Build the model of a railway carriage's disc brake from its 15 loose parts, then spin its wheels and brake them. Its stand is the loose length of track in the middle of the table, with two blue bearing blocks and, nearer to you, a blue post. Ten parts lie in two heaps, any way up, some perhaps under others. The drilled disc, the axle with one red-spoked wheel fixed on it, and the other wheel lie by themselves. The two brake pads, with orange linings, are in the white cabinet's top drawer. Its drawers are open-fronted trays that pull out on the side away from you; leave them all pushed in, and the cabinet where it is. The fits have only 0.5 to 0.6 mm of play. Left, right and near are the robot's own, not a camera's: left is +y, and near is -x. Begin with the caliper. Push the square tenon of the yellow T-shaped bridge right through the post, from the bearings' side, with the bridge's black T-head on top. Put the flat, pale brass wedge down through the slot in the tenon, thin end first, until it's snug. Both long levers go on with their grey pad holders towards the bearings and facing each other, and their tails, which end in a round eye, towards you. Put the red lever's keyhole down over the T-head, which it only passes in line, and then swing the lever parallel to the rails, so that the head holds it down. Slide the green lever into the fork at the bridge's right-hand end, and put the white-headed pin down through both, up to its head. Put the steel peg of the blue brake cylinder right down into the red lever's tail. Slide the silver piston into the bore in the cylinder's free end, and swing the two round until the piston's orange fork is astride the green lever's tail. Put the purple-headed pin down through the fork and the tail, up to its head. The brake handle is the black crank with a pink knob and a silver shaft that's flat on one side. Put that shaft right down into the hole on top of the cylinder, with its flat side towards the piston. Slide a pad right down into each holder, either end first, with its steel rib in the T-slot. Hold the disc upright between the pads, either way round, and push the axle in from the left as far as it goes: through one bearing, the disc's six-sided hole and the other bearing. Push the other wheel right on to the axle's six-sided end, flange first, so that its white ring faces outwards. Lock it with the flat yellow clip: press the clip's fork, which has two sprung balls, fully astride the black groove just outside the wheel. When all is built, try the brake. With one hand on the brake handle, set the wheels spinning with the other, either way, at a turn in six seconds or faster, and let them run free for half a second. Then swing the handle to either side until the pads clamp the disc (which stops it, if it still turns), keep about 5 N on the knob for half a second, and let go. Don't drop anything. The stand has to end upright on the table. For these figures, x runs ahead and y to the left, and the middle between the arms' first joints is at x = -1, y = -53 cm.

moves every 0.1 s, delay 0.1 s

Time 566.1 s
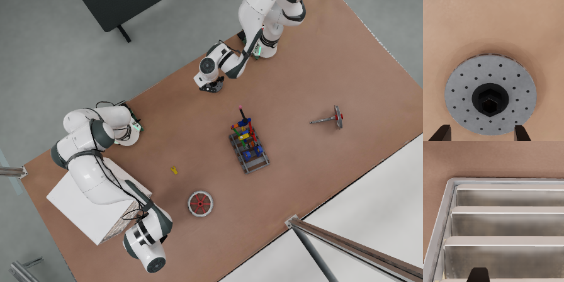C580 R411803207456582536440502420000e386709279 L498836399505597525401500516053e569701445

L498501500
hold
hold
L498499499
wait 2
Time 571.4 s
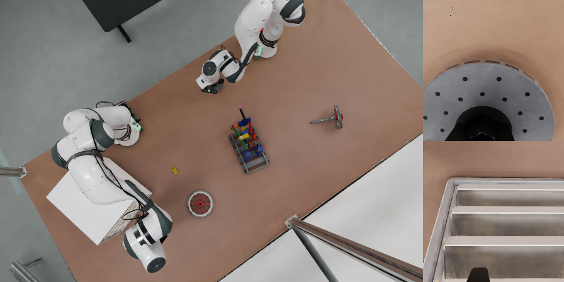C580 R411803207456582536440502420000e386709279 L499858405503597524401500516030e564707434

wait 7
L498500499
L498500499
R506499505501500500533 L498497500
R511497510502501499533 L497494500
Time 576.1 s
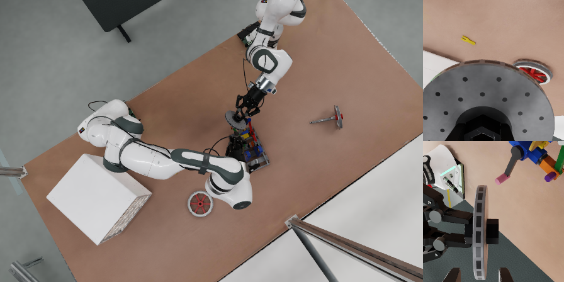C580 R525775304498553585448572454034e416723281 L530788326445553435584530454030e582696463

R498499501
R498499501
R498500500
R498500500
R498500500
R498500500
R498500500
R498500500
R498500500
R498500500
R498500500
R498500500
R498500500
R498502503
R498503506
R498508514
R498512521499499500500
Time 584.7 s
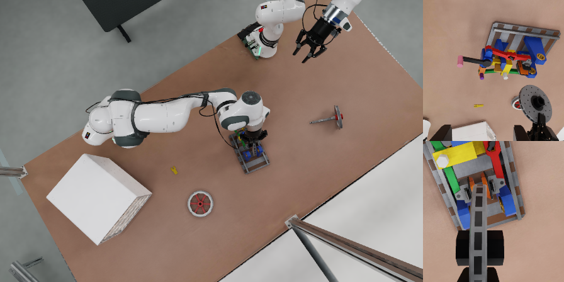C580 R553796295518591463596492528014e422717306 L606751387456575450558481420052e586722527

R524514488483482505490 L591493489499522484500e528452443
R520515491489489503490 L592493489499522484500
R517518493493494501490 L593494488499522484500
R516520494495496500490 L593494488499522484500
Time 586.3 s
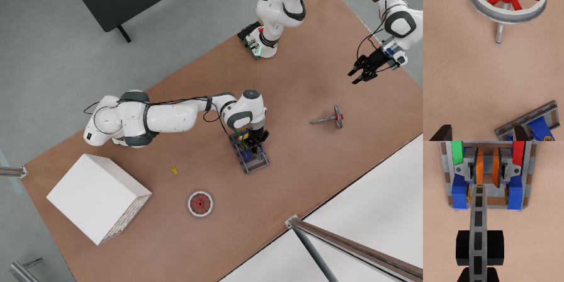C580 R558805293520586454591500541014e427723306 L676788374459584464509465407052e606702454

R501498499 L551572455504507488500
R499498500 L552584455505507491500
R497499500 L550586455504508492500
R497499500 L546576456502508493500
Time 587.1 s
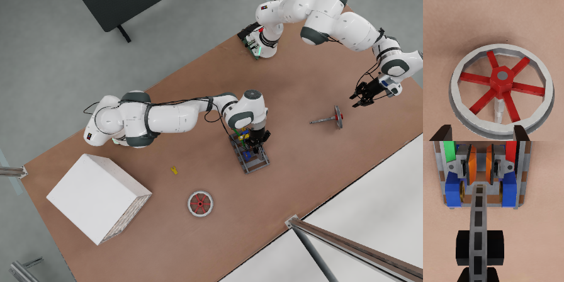C580 R559805293521586454591500541013e428723306 L695825360464589472502471404052e613722415

R497499500 L513511478497505496500e509516490
R497499500 L509505481497505497500e506510493
R498499500 L506504483496504497500
R498499500 L506504485497504497500
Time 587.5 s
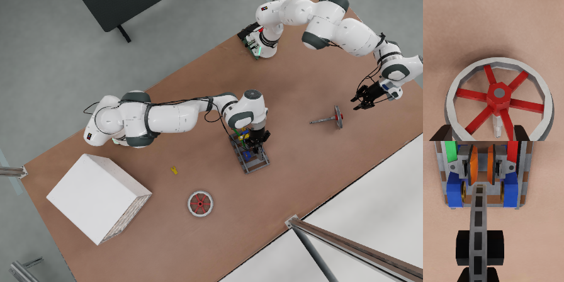C580 R559805293520586454591500540013e428723306 L698826358464589472501471404052e616725413

R498499501 L505504485497504497500
R498499501 L504505486497504497500
R498499501 L505506489498502497500
L505507494
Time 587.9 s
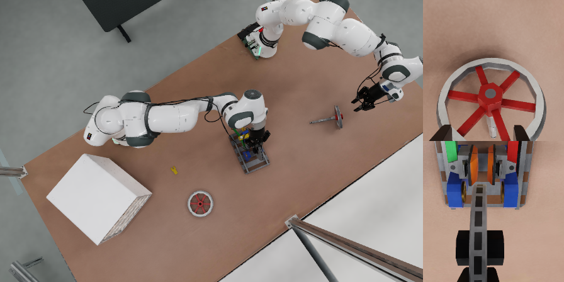C580 R559805293520586454591500540013e428723306 L698826355465589471497468405052e616726413

L504505498
L502502500
hold
L500498501
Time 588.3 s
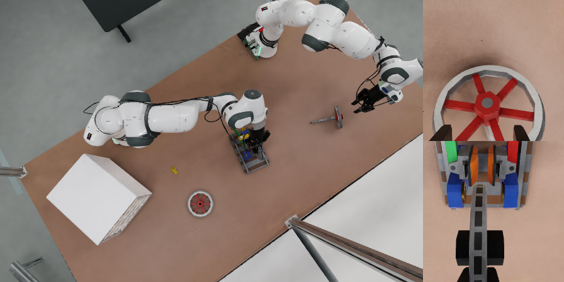C580 R559805293520586454591500540013e428723306 L699828354466589471497468405052e616727412

L500497501
L500498502
L499498501
L498498501
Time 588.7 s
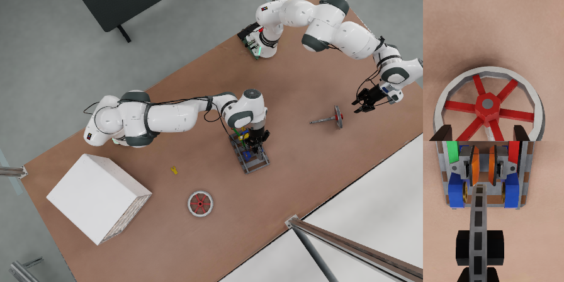C580 R558805293520586453591500541013e428723306 L699828354466590471497468405052e616727412

L498499500
L497499500
R501503499 L497499500
R501505499501500499490 L497499500
R501508499 L497499500
R502510499 L498499500
R503510499502499499490 L498499501
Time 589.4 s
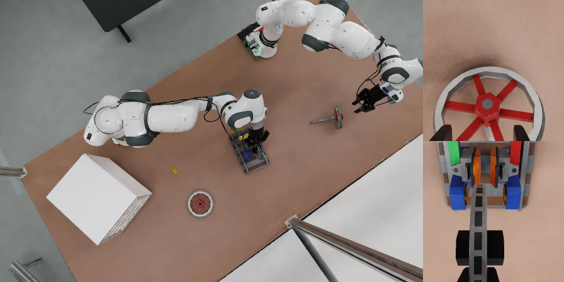C580 R557806293520586453592501540013e427723306 L699828354466590471497468405052e616727412

R504511499 L498499501
R506512499502498498490 L498499501
R506512500502499498490 L498499501
R507513500 L498499501
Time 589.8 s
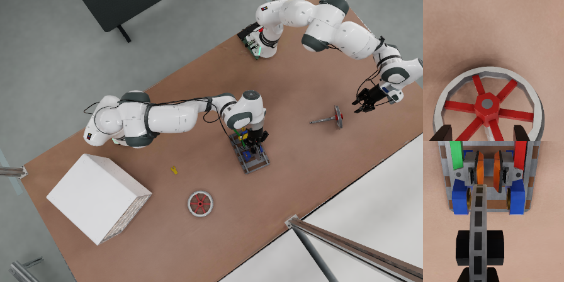C580 R557808293519587454592501540013e427723306 L699828354466590471497468405052e616727412

R507513500 L498500501
R507515500 L498499501
R507517500 L498499501
R507520500
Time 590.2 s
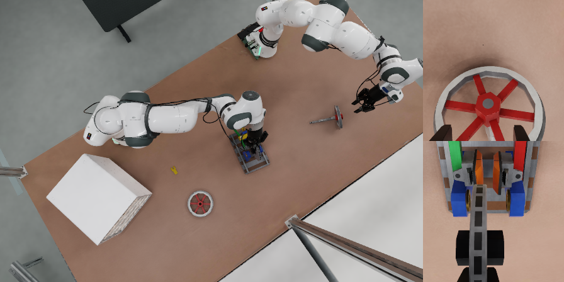C580 R557809293520586454592500540013e427723306 L699828354466590471497469405052e616727412

R507521500
R506524501
R506526501
R506528502
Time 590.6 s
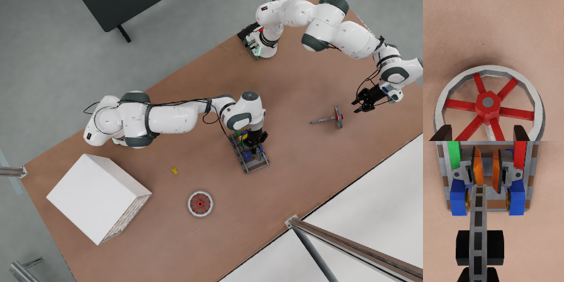C580 R557809292521586453592500540013e427723306 L699828354466589471497468405052e616727412

R506530503
R505532504
R505534505503499500490
R505536506503499500490
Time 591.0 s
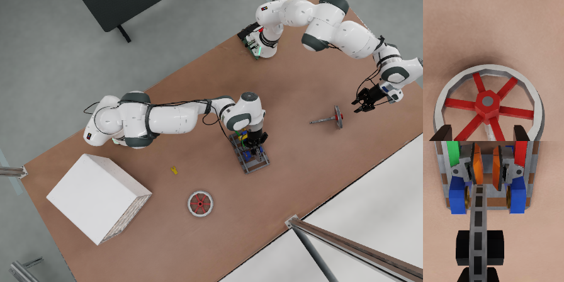C580 R557810291522585452592499540013e427723306 L699827354466589471497468405052e616727412

R500500500500500500490
R500500500
hold
hold
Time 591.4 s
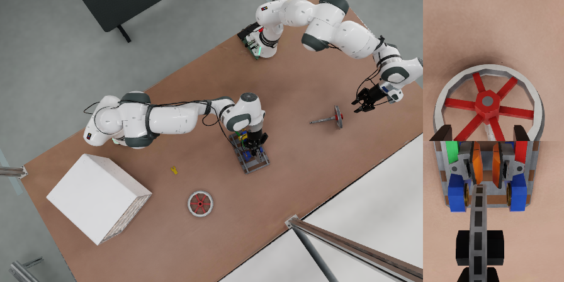C580 R557810290522585452592499540013e427723305 L699827354466589471497468405052e616727412

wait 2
R501503502
R501505503
R502507505502499501490
R503509507503499501490
R504511508504499501490
R504513509504499501490
R505516510505498502490
R505517510505498502490
R505520510505498502490
R505522510505498501490
R505524510505498501490
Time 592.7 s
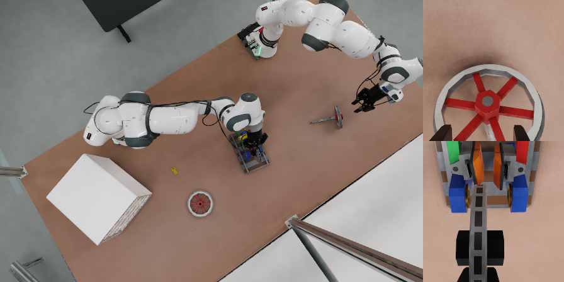C580 R557811290522585452592499540013e428723305 L699827354466589471497468405052e616727412

R505526510505498501490
R505529510505498501490
R505531510505498501490
R500500500500500500490
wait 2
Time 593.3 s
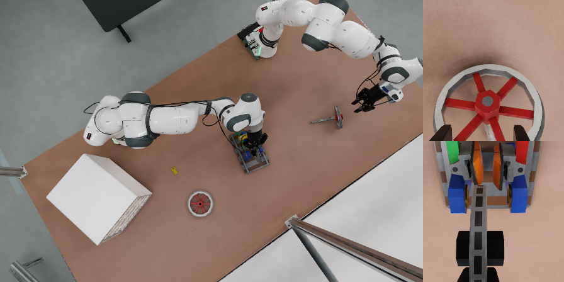C580 R557811290522585452592499540013e428723305 L699827354466589471497468405052e616727412

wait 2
R500503502
R501504503501500501490
R502506505502499501490
R503508507503499501490
R503509508503499501490
R504512509504499502490
R504515510504498502490
R504516511504498502490
R504519510504498502490
R504522510504498502490
R504523510504498502490
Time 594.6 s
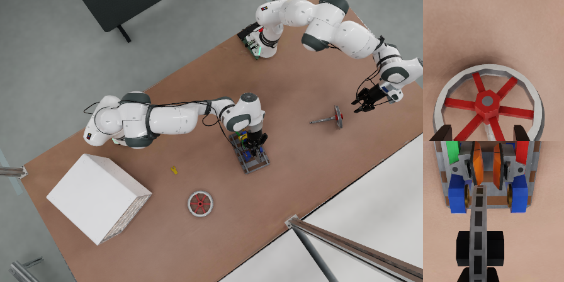C580 R557811290522585452592499540014e428723305 L699828354466589471497468405052e616727412

R504525510504498502490
R504528510504498502490
R504529510504498502490
R504532510504498502490
R504535510504498502490
R500500500500500500490
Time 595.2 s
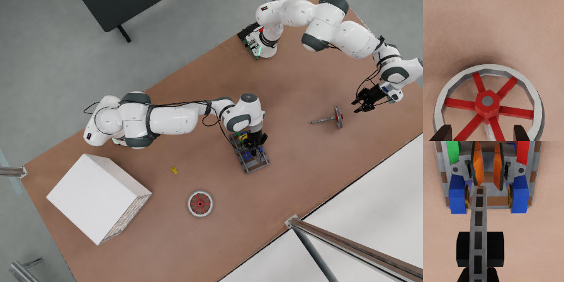C580 R557812290522585452592499540013e428723305 L699828354466589471497468405052e616727412

R500500500
hold
hold
hold
